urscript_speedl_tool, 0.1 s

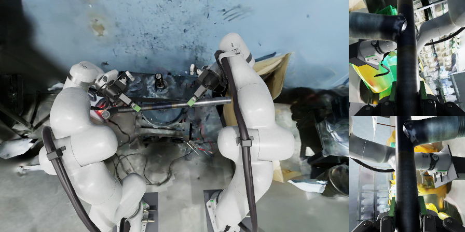R 84 782 489, -66 30 -69, 6 94 35, 33. L -153 802 470, 80 17 -58, -5 -94 -34, 33. Camera 1668, 1 88 48, 100 -1 0

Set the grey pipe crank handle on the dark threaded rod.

speedl(in_tool([0.089, -0.074, -0.084, 0.08, 0.15, 0.08]), a=5) # right
rq_move(254) # right
speedl(in_tool([0.089, 0.088, -0.080, -0.06, 0.13, -0.09]), a=5) # left
rq_move(255) # left
